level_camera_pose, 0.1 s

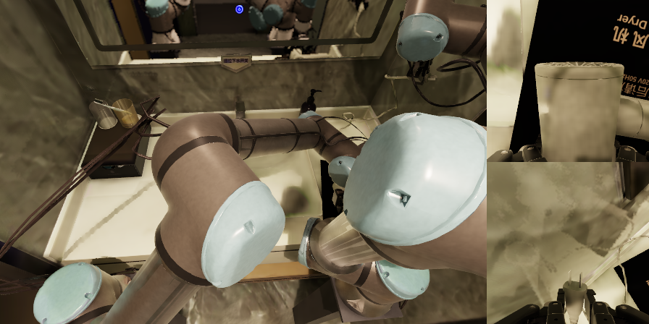R 491 402 598, 48 86 16, -52 43 -74, 26. L 354 741 366, 2 99 -12, 100 -1 8, 66. Camera 777, 1 80 60, 100 -1 0
R623601399548586516448543426026 L589685341502599488600499508066

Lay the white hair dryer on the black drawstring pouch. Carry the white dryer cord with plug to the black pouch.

R623601400548586516448543426000 L588687341501599487600500508026
